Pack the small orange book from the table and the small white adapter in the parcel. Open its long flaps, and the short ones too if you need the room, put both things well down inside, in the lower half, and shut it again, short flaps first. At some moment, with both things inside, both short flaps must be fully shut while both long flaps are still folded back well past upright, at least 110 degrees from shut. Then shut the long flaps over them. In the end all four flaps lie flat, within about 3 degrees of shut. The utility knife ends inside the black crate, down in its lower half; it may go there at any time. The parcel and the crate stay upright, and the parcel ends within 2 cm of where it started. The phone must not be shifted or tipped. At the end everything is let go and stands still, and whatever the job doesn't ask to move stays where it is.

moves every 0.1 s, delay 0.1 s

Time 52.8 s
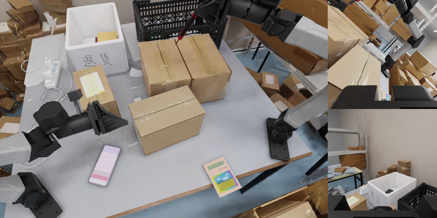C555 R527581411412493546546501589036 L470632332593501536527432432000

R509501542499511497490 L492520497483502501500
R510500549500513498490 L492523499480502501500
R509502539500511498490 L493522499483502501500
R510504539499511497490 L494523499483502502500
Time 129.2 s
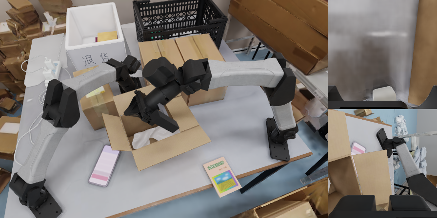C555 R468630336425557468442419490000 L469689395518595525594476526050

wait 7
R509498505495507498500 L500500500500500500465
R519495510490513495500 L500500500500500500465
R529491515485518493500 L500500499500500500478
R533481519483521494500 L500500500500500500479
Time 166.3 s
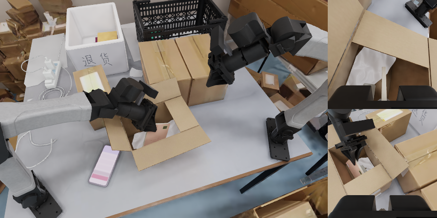C555 R535621360430571514519499598000 L493657339570569516552465422007

L500503500
L499503500
L499503499
L499503499
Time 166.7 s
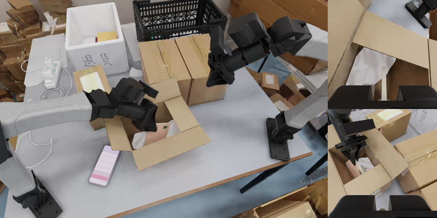C555 R535621360430571514519499598000 L493657339571568517552465422007

L498504499
L498504499
L498504499
L498504499
L498503499
L498503499
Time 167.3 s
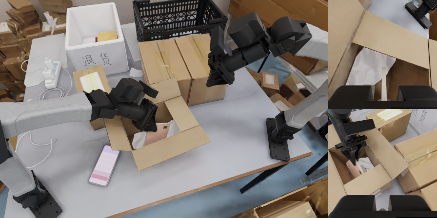C555 R535621360430571514519499598000 L493657339571569517552465422007

L499502499
hold
hold
hold
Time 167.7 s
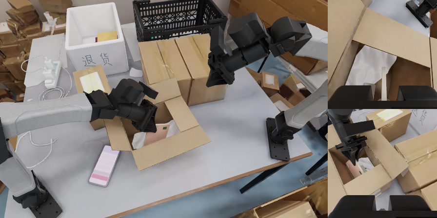C555 R535621360430571514519499598000 L493658339570569516552465422007

L500499500500500500519
L500499500500500500519
L500499501500500500517
hold
hold
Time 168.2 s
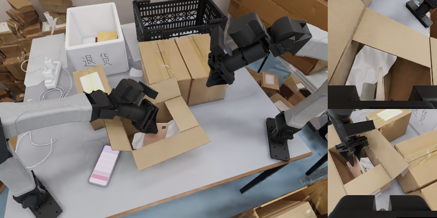C555 R535621360430571514519499598000 L493658339570569516552465422025

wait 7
L497486499506499497500
L494474498513497495500
L489459497519496493500
L485446497523495492500
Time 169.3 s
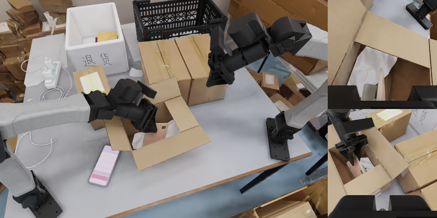C555 R535621360430571514519499598000 L491654339572566523554468422025

L486436497525496493500
L485435499526495495500
L487457501519496498500
L491475503513497500500
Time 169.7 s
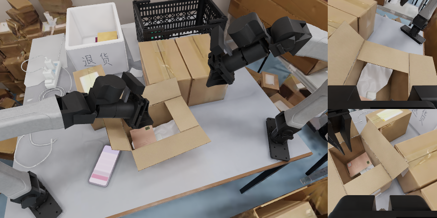C555 R535621360430571514519499598000 L489636337576553537553481417025

L494487504508498500500
L496490503506498500500
L497489501505499499500
L497489500505499499500
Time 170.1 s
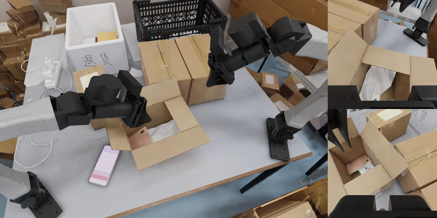C555 R535621360430571514519499598000 L488636338575553540555485418025

L498490499504500499500
L499491499503500499500
L499495499
hold
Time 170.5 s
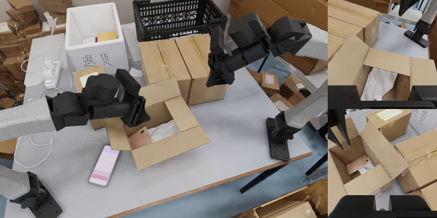C555 R535621360430571514519499598000 L487633338575551542555487417025

hold
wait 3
R494504498503496500500 L492488495501500497500
R489508495505491500500 L484477491502501495500
R485512492508487500500 L477468487503501494500
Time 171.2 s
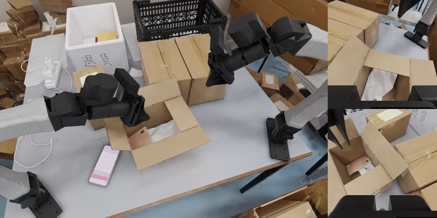C555 R535620360429569514518499598000 L487630338576549543555488417025

R490515492506489498500 L481483489501501497500
R490518491507487497500 L480493489499501498490
R487519490508486497500 L477499488498502498490
R484522487509483497500 L472495484497502496500
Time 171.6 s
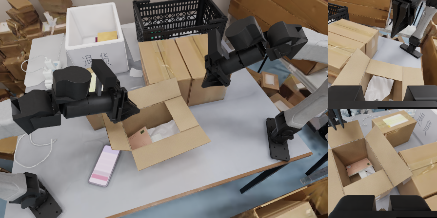C555 R531621359426567512509492599000 L480618334580539545553487416014

R484524486509482497500 L467491484495503492496
R485524486509481498500 L464493486493503491492
R485523485510481498500 L463500486490504491500
R486522484510481498500 L464510486486506492496
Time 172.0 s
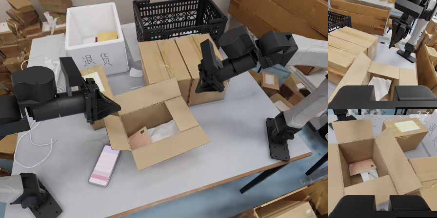C555 R526625356424565506494483598000 L467610330584530545551482416006

R486523483510481498500 L464518485483508493492
R487523483510482498500 L465522484482509494500
R487524482511482499500 L469528480480511494500
R487524482511481499500 L471531478480512494500
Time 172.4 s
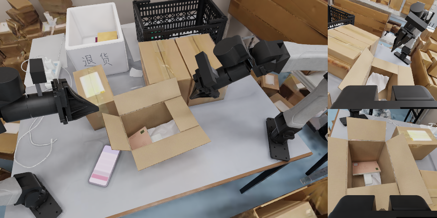C555 R521629352422563500479473594000 L452610329587526542549469418000

R488524483511482499500 L474533477479513494500
R488524482511482499500 L482539478480514495500
R489524481511482499500 L489544479481515495500
R490524481511482499500 L492547480482515496500
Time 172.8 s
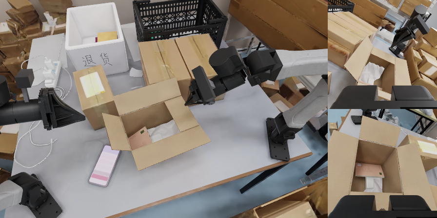C555 R517634346420560493464462585000 L441620326591527532541452423000

R493524486508487498500 L499548483486514499500
R496524491505491498500 L506547485491514502500
R498524494503494497500 L509547489493512504500
R500521494502496497500 L507537493495509504500
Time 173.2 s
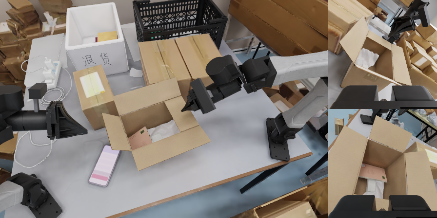C555 R515637344420560490458457580000 L441632322593530521534445424000

R500523494501496497500 L513525499496505502500
R499524494501497497500 L519515505497503501500
R500523494501497496500 L516514505494501501500
R500522494501497496500 L513517506491498503500
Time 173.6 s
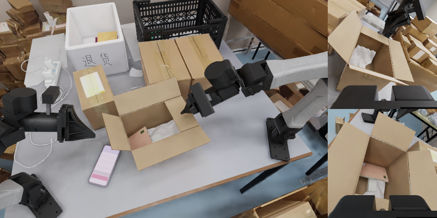C555 R515641344421560490457456579000 L446636322595529514528448419000

R500519495501497497500 L512516506492497502500
R501519495501497497500 L512515506492498502500
R501518495500497497500 L510516505492497503500
R501517495500497497500 L508516504492498503500
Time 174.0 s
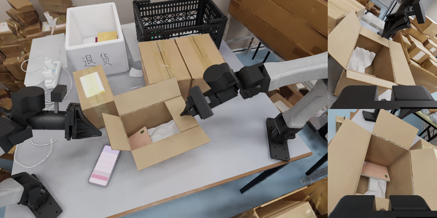C555 R514643344421560490457456579000 L450637324595529514528448419000

R501515495500497497500 L505513504493498502500
R501517495501498497500 L503512503493498502500
R501519495501498497500 L502511501493498502500
R501521496501498497500 L501511501494499502500
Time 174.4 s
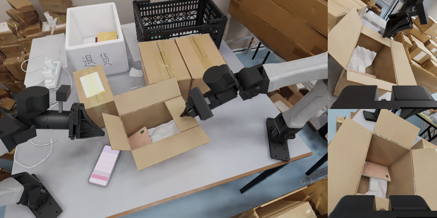C555 R514644344421560489456456579000 L452638325594531514529447421000

R501519496501498497500 L501511501494499502500
R501517496501498497500 L501510501495499502500
R501514496501498497500 L500508501496499501500
R501513496501498497500 L500506500497499500500
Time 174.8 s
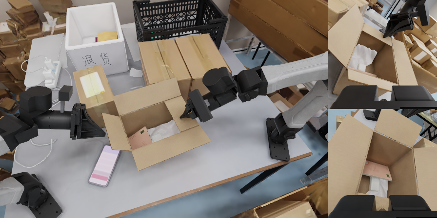C555 R514646344421560489456456579000 L452639325594532514530445422000

R501513496501498497500 L500505499
R501513496501498497500 L499506499
R501511497501498497500 L499503499
R502511497500499497500
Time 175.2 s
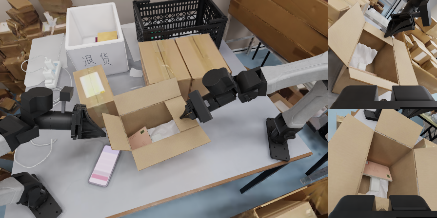C555 R514647343421560489456456578000 L452640325594532513530443424000

R502511497500499497500
R502510498500499497500
R503510498499499497500
R503510498499500497500
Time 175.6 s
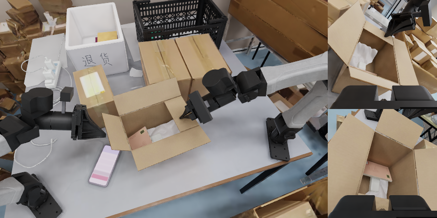C555 R514647343420559489455455577000 L452641325594532513531443424000

R503510498499500497500
R503509498499500497500
R503509498499500497500
R503509498499500497500
R503509498499500497500
R503509498499500497500
R503510498499500497500
R503510498499500497500 L511498505499500501500
R503509498499500497500 L522496510
R503510498499500496500 L526491514
R503509498499500496500 L525482518
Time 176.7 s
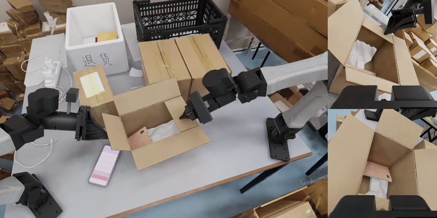C555 R514647343420559489456455577000 L456643325593534510530441425000

R503509498499500497500 L524477519502497499500
R503509498499500497500 L525479519502497499500
R503509498499500497500 L525484519502497499500
R503510498499500496500 L526486519503497499500
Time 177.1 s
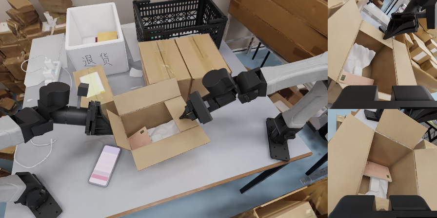C555 R514647343420559489456455577000 L463640328593535510530441425000

R503509498499500496500 L526489519503497499500
R503509498499500497500 L526492519503497499500
R503509498499500497500 L526495519502497499500
R503509498499500497500 L526496518502497498500
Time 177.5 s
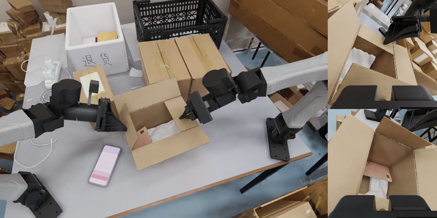C555 R514647343420559489456455577000 L470641331593536510530441425000

R503509498499500497500 L524498517503497498500
R503509498499500496500 L521499516503497498500
R503509498499500496500 L516497513502497499500
R503509498499500497500 L512498512502497499500
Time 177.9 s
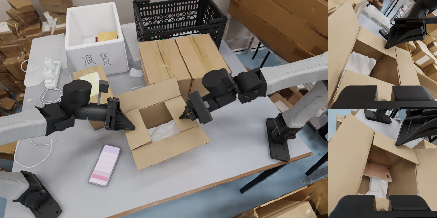C555 R514647343420559489456455577000 L476643333593535510530442425000

R503509498499499497500 L511498511502498498500
R503509498499500496500 L510499511502498498500
R503509498499500497500 L508502508
R503509498499500497500 L507504507
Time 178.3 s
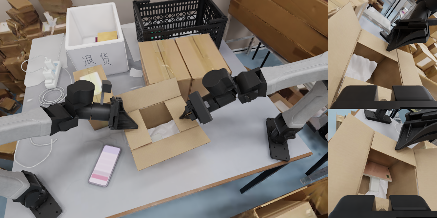C555 R514647343420559489456455577000 L478644335594533512530442424000

R503509498499500496500 L506507506
R503509498499500497500 L505510505501499500500
R503509498499499497500 L504509504
R503509498499500496500 L502509502
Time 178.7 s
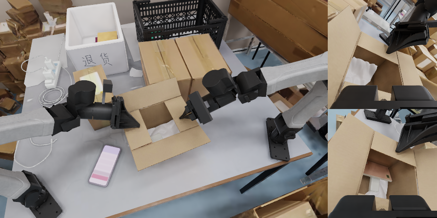C555 R514647343420559489456455577000 L479644336594531512529443423000

R503509498499500496500 L502508502
R503509498499500497500 L502508502
R503509498498499497500 L502508502
R503509498498500496500 L502508502
R503509498499500497500 L501507502
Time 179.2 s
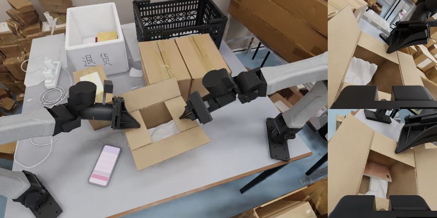C555 R514647343420559489456454577000 L480645336594531512529443423000

R503509498499499497500 L500505502
R503509498499499496500 L500505501
R503510498498500496500 L500505501
R503509498498500497500 L500505501
R503509498499500497500 L500504501
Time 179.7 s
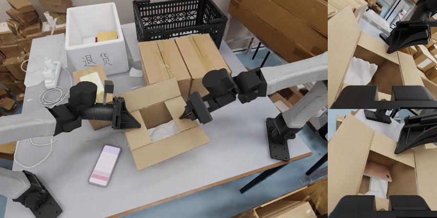C555 R514647343420559489456454577000 L480645336594531512529443423000

R503509498499499497500 L500504500
R503509498499499497500 L500504501
R503509498499500496500 L499504500
R503509498498500496500 L500504500
R503509498498500497500 L500504500
R503509498499499497500 L499504501
R503509498499499497500 L499504500
R503509498499499497500 L500504501
R503510498498500496500 L500504501
R503509498498500497500 L499490500
R503509498498499497500 L499476500
R503509498499499496500 L499462500
R503509498499499496500 L500449501503500498500
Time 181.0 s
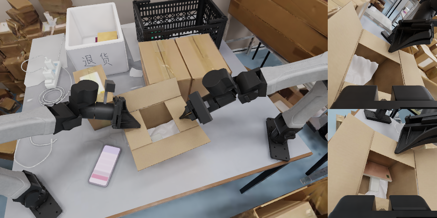C555 R514647343420559489456454577000 L479645336592537512533441427000

R503509498498500497500 L493444512508499497500
R503509498498500497500 L486439524512498495500
R503509498498500497500 L481439530515497495500
R503509498499499497500 L478444536514498498500
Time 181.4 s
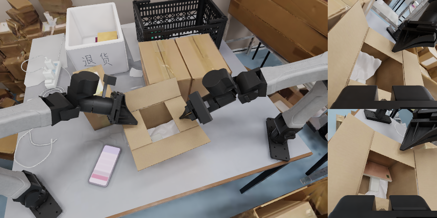C555 R514647343420559489456454577000 L476641339589544514540442429000

R503509499499499496500 L480447537512500501500
R503509498499499496500 L486452534511502500500
R503509498498500497500 L488458536509501498500
R503509498498500497500 L487461535506500496500
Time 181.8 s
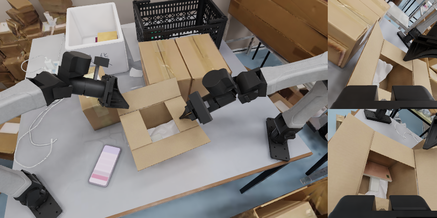C555 R514647343420559489456454577000 L469634351584551519548447430000

R503509498498500496500 L487458537506499494500
R503509498499499497500 L485460538505499493500
R503509498499499497500 L484464537504499493500
R503509498499499496500 L484468534503499493500
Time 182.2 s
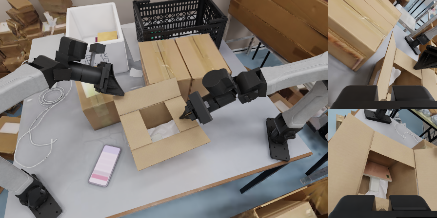C555 R514647343420559489456454577000 L463632365581553523554446435000

R503509498498500497500 L488482529501502494500
R503509498498500497500 L492494524499505495500
R503509498498500496500 L495499519498507495500
R503509498499499496500 L501505511498509496500
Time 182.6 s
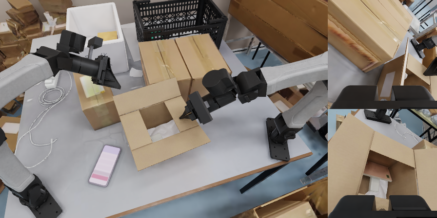C555 R514647343420559489456454577000 L459637373580556520556442440000

R503509498499499497500 L506505505499511496500
R503509498499499497500 L509502501500511495500
R503509498498500496500 L508492502503509494500
R503509498498500496500 L507480502505507493500
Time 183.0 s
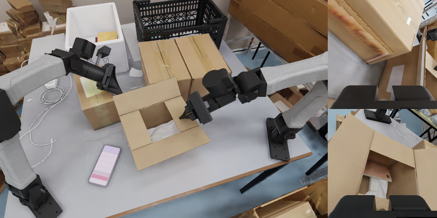C555 R514647343420559489456454577000 L459649374579561508554437444000

R503509498498500497500 L506471503507505493500
R503509498499499497500 L509469497508504492500
R503509498499499497500 L511472491508503492500
R503509498499499497500 L512474486507503493500
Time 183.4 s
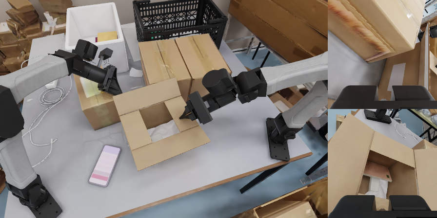C555 R514647343420559489456454577000 L460650374580560506552437442000

R503509498498500496500 L508472484504502494500
R503509498498500496500 L507467488506501493500
R503509498498500497500 L505465491507500493500
R503509498499499497500 L504466490507500493500
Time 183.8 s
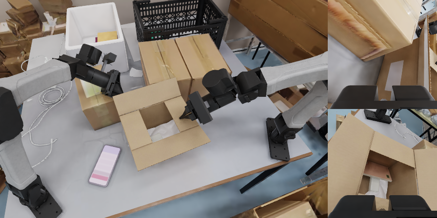C555 R514647343420559489456454577000 L463652370580560504551436442000

R503509499499499497500 L505467490506500494500
R503509498499499496500 L505469490506500494500
R503509498498500496500 L505469491506500494500
R503509498498500497500 L504469492506499494500
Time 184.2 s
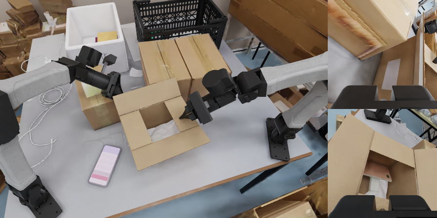C555 R514647343420559489456454577000 L464652367580560504550436441000

R503509498498500497500 L503468496506499494500
R503509498499499497500 L502468498506500494500
R503509498499499496500 L502468499507500494500
R503509498499499496500 L502468499507500494500
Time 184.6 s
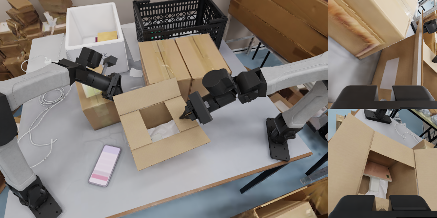C555 R514647343420559489456454577000 L464652366580560504550436442000

R503509498498500497500 L501468499507500494500
R503509498498500497500 L501472499506500495500
R503509498498500497500 L501480499504500496500
R503509498499499496500 L501490500
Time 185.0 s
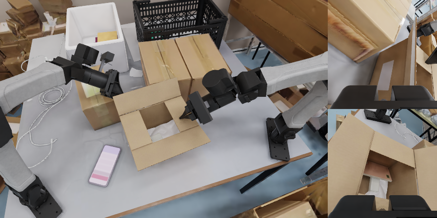C555 R514647343420559489456454577000 L464646366582557507549438439000

R503509498499499496500 L501496500
R503509498499500497500 L501498500
R503509498498500497500 L501498500
R503509498498500496500
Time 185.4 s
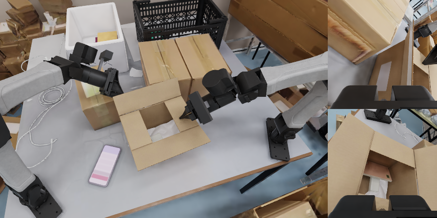C555 R514647343420559489456454577000 L465645365583556508548437438000

R503509498498500496500
R503509498499499497500
R503509498499499497500 L504492498
R503509498499500497500 L508485496
R503509498498500496500 L512479494
